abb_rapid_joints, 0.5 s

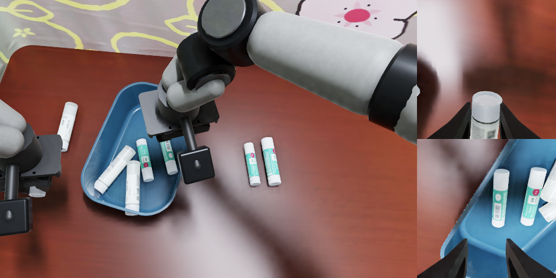R joints -66 13 -72 -64 -49 -51 -51, 472 5 108, 7 5 -100, -19 98 4, 32. L joints -80 25 -108 -54 -33 -55 -34, 405 232 82, -17 13 -98, -6 99 14, 23. Camera 232 3 601, 41 -9 -91, -10 -99 5
T_ROB_R: MoveAbsJ [-66.3,12.9,-72.4,-64.4,-49.3,-50.9,-51.5], vmax, fine, tool0;
T_ROB_R: g_MoveTo 32.0;
T_ROB_L: MoveAbsJ [-80.3,24.5,-107.7,-54.2,-32.6,-55.1,-33.5], vmax, fine, tool0;
T_ROB_L: g_MoveTo 22.7;

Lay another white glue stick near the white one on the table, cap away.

T_ROB_R: MoveAbsJ [-64.5,8.4,-70.3,-59.2,-50.8,-54.1,-51.5], vmax, fine, tool0;
T_ROB_L: MoveAbsJ [-76.9,22.7,-107.1,-50.9,-36.9,-55.2,-32.4], vmax, fine, tool0;
T_ROB_L: g_MoveTo 15.9;
